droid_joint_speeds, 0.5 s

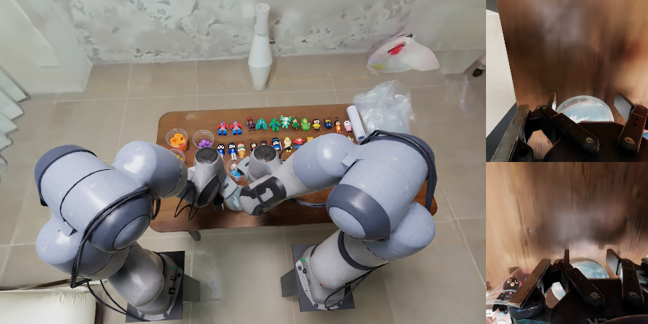R joints 33 -1 8 -164 12 163 -60, 271 -78 32, -3 4 -100, -100 0 3, 60. L joints -45 1 4 -162 -14 164 61, 275 64 29, -3 -5 -100, 100 0 -3, 88. Camera -117 -1 1090, 46 -3 -89, -6 -100 0

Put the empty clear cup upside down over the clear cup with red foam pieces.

[0.00, 0.05, 0.02, 0.02, 0.01, 0.03, 0.02, 0.38, 0.00, 0.03, -0.01, 0.01, -0.03, 0.02, 0.03, 0.22]
